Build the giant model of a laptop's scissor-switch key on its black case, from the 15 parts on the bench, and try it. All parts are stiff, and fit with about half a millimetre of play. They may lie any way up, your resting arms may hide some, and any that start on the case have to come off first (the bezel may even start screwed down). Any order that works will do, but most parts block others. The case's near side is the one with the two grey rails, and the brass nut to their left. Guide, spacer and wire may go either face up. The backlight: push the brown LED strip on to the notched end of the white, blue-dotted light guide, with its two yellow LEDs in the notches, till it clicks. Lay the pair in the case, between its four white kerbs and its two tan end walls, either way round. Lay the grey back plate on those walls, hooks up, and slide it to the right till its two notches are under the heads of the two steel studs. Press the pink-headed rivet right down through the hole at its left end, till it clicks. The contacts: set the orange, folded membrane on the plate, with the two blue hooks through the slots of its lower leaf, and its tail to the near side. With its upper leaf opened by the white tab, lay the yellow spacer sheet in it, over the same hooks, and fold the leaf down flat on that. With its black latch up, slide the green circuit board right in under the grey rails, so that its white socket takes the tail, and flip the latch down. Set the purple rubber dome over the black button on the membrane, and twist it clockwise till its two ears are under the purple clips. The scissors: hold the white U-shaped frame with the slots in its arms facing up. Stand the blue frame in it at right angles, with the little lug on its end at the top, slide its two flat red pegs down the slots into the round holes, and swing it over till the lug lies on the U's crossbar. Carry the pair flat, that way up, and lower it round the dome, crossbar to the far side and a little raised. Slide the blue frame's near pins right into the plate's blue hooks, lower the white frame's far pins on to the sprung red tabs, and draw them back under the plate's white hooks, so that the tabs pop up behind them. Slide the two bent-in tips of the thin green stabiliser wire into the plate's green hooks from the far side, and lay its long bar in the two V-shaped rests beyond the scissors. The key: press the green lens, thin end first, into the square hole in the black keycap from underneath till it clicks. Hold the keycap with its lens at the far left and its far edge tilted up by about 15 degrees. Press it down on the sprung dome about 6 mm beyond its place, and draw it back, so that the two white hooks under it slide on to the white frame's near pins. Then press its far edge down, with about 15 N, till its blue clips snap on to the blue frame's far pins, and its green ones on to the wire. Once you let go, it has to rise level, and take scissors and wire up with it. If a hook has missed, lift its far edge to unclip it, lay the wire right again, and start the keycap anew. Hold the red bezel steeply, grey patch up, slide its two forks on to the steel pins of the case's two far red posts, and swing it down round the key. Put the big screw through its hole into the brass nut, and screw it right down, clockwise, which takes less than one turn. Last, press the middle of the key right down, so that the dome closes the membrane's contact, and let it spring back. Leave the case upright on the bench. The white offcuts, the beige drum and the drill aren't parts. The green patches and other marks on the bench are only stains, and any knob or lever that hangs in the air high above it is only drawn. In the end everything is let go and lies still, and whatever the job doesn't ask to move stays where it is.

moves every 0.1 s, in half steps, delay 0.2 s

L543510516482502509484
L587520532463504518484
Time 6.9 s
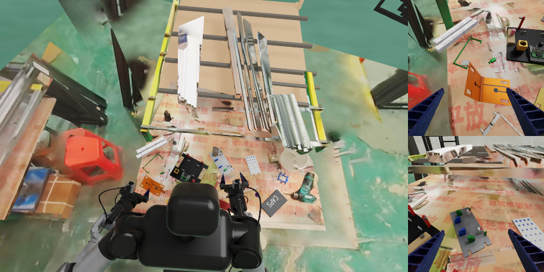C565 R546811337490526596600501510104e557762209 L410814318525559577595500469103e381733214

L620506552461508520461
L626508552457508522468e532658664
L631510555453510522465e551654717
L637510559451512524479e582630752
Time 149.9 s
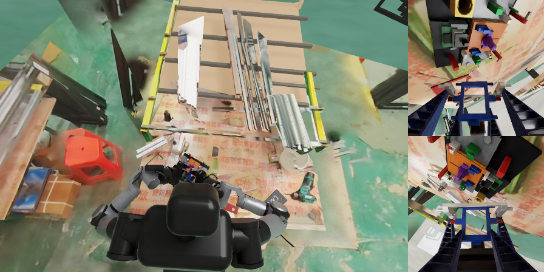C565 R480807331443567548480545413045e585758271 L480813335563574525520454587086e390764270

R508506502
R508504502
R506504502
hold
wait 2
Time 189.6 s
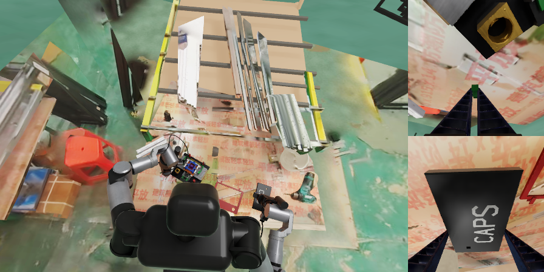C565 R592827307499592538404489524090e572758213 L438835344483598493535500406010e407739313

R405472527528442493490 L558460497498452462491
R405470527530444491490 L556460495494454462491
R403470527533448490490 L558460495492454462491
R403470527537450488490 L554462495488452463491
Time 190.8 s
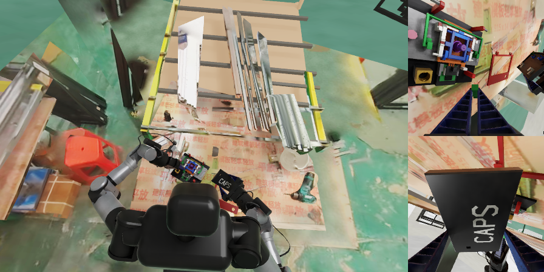C565 R531807325455552573443546432090e577753212 L475809341569572493571430488010e390746297

R403472527551470480490e500532546 L554462499462470462491
R401472527551470478490 L552464497458472464491
R441482517529484489490 L552462497458476464491
R484494505506498500490 L552464497458478462491
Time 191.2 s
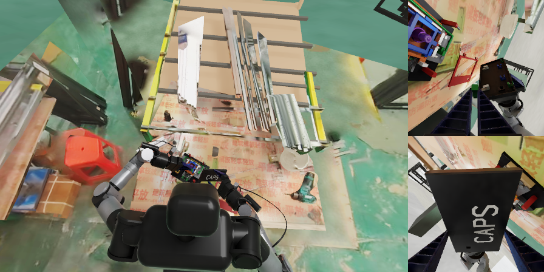C565 R508799332442529576473581448090e578759220 L489799340590544494544415529010e393754292

L530482499475488477491
L506500500492496496491
hold
hold
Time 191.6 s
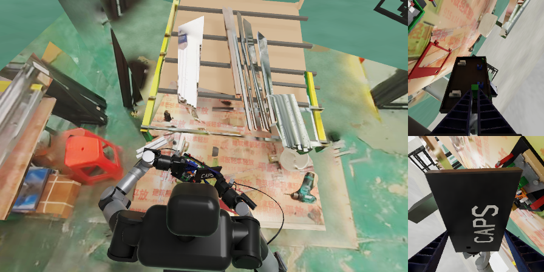C565 R506798333441527576473583450090e575762221 L495794339596527496526417549010e397759289

hold
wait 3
L502500496
L502498492
L502496490
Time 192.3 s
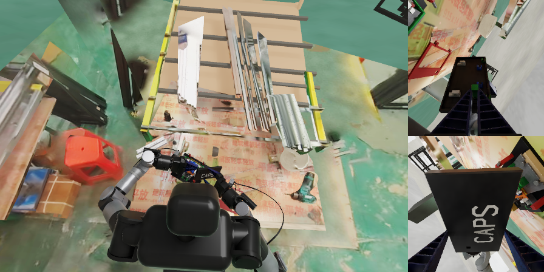C565 R506798333441527576473583450090e575762221 L495794339596528497526417549010e397759289

L502498492
L502498494
L500498496
L500498496
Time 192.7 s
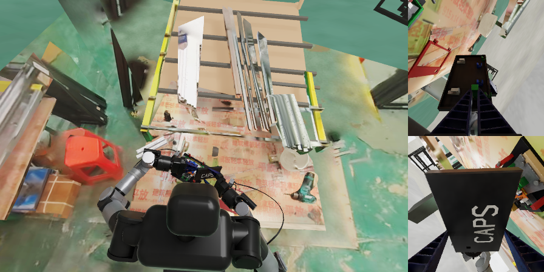C565 R506798333441527576473583450090e575762221 L496793338596528497526417549010e396759288

L502500496
L502498494
L502498492
L502498492
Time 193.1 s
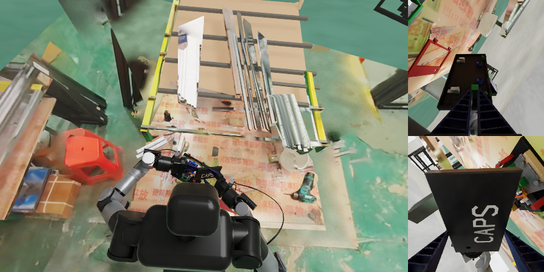C565 R506798333441527576473583450090e575762221 L496793337596528497526417549010e396759288

L504496490
L504496490
L504496490
L502498494
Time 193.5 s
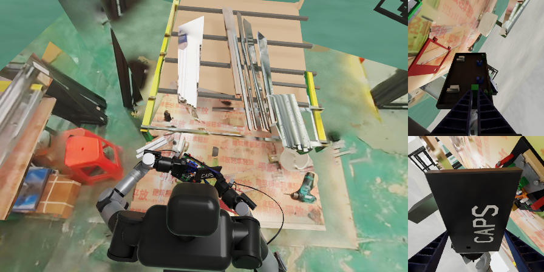C565 R506798333441527576473583450090e575762221 L497792336596528497526417549010e395759287

L502498496
L502498496
L502500496
L502500496
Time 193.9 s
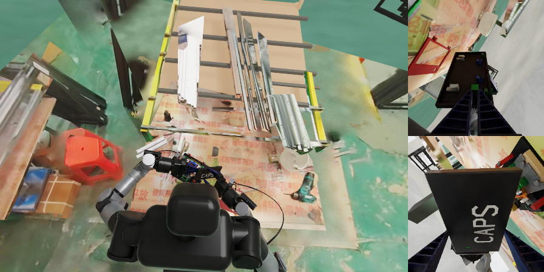C565 R506798333441527576473583450090e575762221 L497792336596528497526417549010e395759287

L502498496
L502498496
L502500496
L502500496
L502498496
L502498496
L502500496
L502500496
L502498496500500500514
L502498496500500500511
L500500496500500500507
hold
L492498500
L486496501
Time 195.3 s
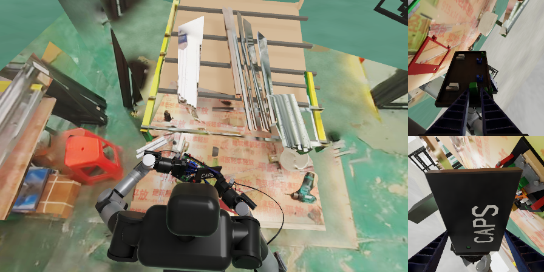C565 R506798333441527576473583450090e575762221 L497792335596528497526417549020e394759286

L484494501
L484494501
L486494501
L488494501
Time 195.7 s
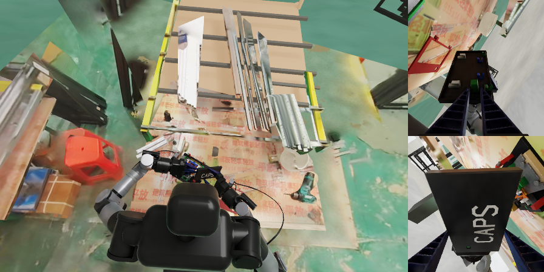C565 R506798333441527576473583450090e575762221 L495791335596528497526417549020e393758286

L490496500
L492496500
L492496500
L490496502
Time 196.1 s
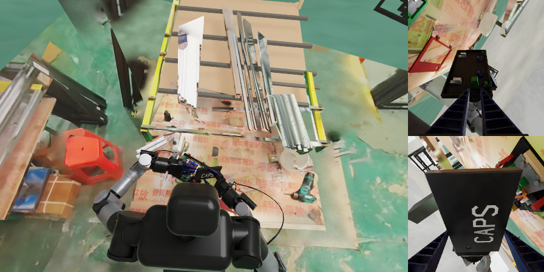C565 R506798333441527576473583450090e575762221 L492791335596528497526417549020e392758285

L490496502
L490496502
L490496502
L490496500
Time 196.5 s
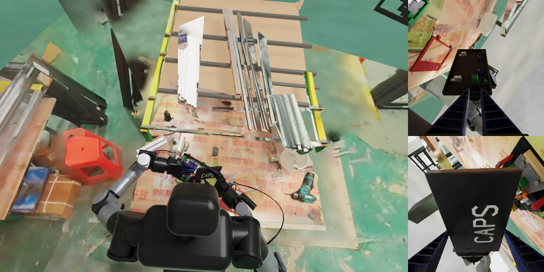C565 R506798333441527576473583450090e575762221 L491790335596528497526417549020e391757285

L490496500
L490494502
L490494502
L494496502
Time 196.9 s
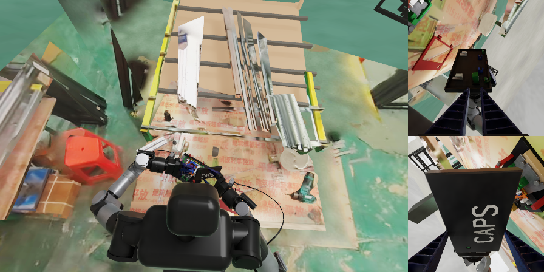C565 R506798333441527576473583450090e575762221 L489790335596528497526417549020e390757284

hold
hold
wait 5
R479514515480486509490 L451502512514498505517
R460526530457474520490 L405504521528494509517
